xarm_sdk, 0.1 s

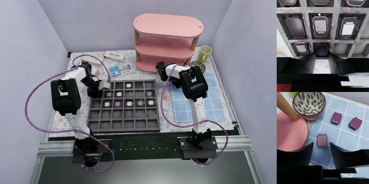R 425 -276 28, 31 -81 -50, -93 -36 1, 63. L 333 300 41, -2 -34 -94, -100 1 2, 40. Camera -197 9 938, 51 1 -86, -2 -100 -3
right.set_servo_cartesian([424.9, -275.6, 28.0, 178.7, -59.9, -67.7])
right.set_gripper_position(591)
left.set_servo_cartesian([332.6, 299.7, 40.7, 178.8, -19.7, -90.4])
left.set_gripper_position(376)

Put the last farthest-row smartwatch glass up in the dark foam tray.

right.set_gripper_position(559)
left.set_servo_cartesian([332.7, 299.7, 40.7, 178.8, -19.7, -90.4])
left.set_gripper_position(290)
